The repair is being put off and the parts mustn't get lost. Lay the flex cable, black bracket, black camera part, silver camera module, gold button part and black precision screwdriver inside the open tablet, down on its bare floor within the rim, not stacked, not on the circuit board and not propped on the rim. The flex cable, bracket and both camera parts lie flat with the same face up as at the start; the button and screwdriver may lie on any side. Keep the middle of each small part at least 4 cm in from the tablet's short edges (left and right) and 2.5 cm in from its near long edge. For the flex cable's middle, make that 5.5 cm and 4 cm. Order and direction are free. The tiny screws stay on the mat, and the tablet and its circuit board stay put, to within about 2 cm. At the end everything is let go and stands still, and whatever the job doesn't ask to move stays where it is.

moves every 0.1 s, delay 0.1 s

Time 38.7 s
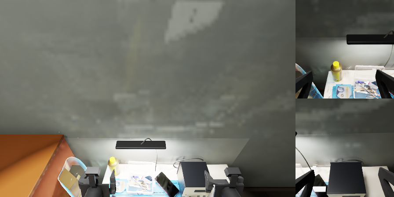C538 R573661326498536593600501502089e569650167 L453660326501535594600500499089e459650166 E500538

B520498500
B520498500
B520499500
B520499500
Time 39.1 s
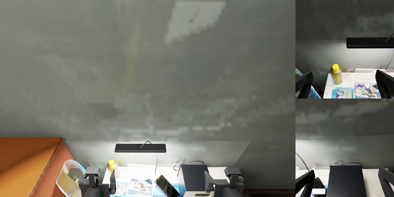C538 R576657326497536593600501503089e574646167 L456656325499535594600500500089e464646165 E500538

B515499500
B510499500
B506499500
hold
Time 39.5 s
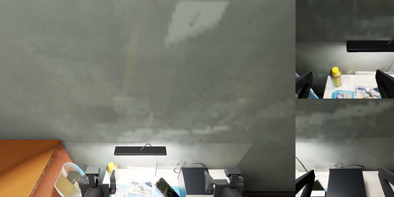C538 R574658326498536593600501502089e571647167 L454657326500535594600500499089e461646166 E500538

hold
hold
hold
E501685
E501685
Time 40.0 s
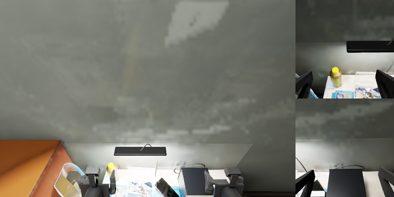C538 R574658326498536593600501502089e571647167 L454657326500535594600500499089e461646166 E500542

E500644
E500570
E500516
hold
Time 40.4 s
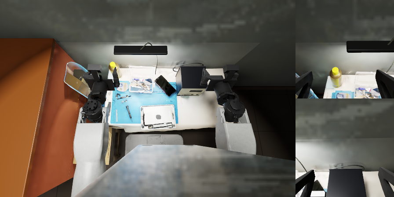C576 R570646319498536593600501502089e566634160 L450645319501535594600500499089e456634159 E500575

hold
R500492500e500492500 L500492500e500492500
R500485500e500485500 L500485500e500485500
R500479500e500479500 L500480500e500479500
R500477500e500477500 L500478500e500477500
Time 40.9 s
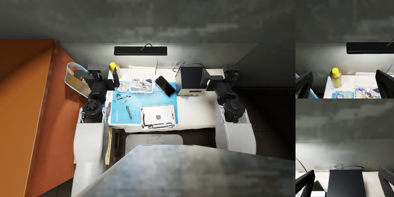C575 R575648321498536593600501501089e571637162 L455647321501535594600500499089e461636162 E500575

R500477500e500477500 L500478500e500477500
R500477500e500477500 L500478500e500477500
R500481500e500481500 L500482500e500481500
R500488500e500488500 L500488500e500488500
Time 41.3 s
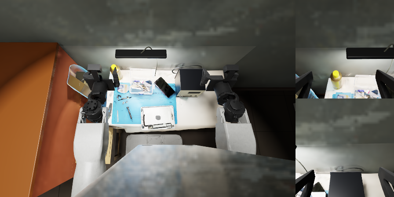C576 R572646322498537593600501501089e568635163 L452645323501535594600500499089e458635163 E500575

R500495500e500493500 L500495500e500493500
Re500495500 Le500495499
Re500496500 Le500495499
Re500496500 Le500495499
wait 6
L502499501500501501500e499499501
L509501505501504503500e497500503
L519502510503508506500e493502508
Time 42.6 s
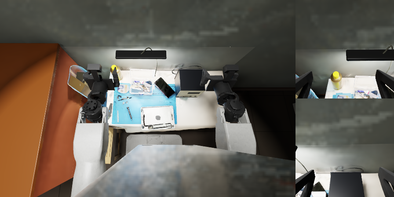C576 R572647322498537593600501501089e568636163 L453646323501535594600501498089e457636164 E500575

L531505515505512509500e488504512
L540509518506517512500e484505517
L548513518506521515500e481506521
L554519516507524517500e478507524
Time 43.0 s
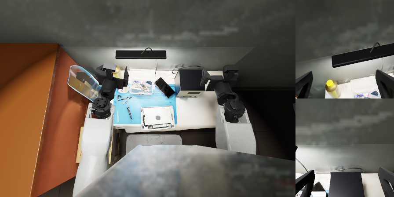C576 R572647322498537593600501501089e568636163 L466649328515530594597515479089e453637168 E500575

L561525511507528520500e475506527
L564535503506532523500e473506529
L563545494505535526500e472504531
L557555485504537528500e471503532
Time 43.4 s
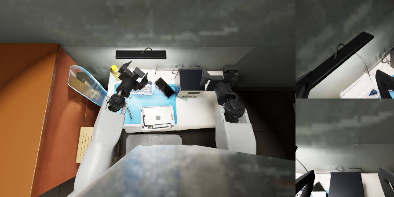C576 R572647322498537593600501501089e568636163 L493661330544531584572544446089e445640178 E500575

L546566476503538531500e470501533
L531576468501539533500e469499533
L512583462499539535500e468498533
L491585460498539536500e469496533
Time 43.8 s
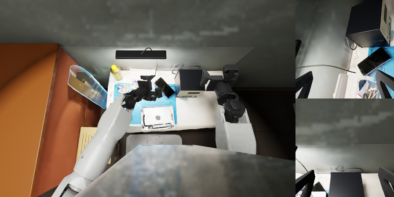C576 R572647322498537593600501501089e568636163 L512689317565554553510563423089e434641189 E500575

L471583460497537536500e470494531
L452578464496534536500e471493529
L438570468496532536500e473492527
L429559474496529534500e475491525
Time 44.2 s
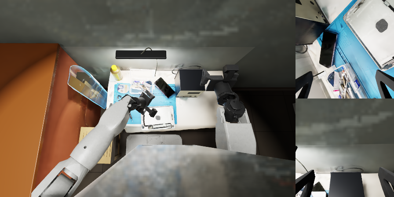C576 R572647322498537593600501501089e568636163 L501722299547586519442547433089e424639200 E500575

L426547481496525531500e478491522
L429535488496521527500e481491519
L438524493497516523500e485492515
L452514497498512517500e489494511
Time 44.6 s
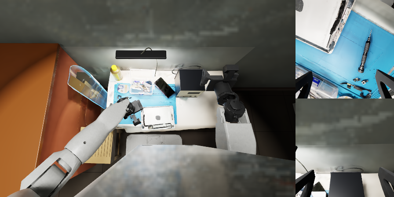C576 R572647322498537593600501501089e568636163 L475740291512599503411512457089e416637207 E500575

L471506499498507510500e493496507
L488501500499503504500e497497504
L497499501
hold
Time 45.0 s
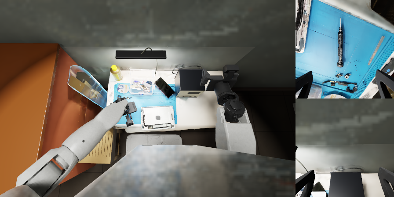C576 R572647322498537593600501501089e568636163 L465743290499600500407500464089e414635210 E500575

hold
hold
L500507499500501500460
L502514498500501500460
L503523497500500500460
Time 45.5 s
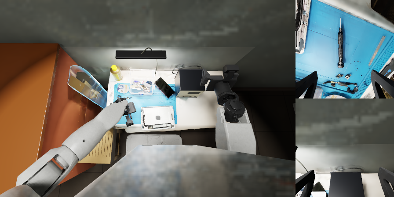C576 R572647322498537593600501501089e568636163 L464745290499600501406499465066e414636210 E500575

L507527498500500499473
L508525501500500499489
L505520504
L503515506
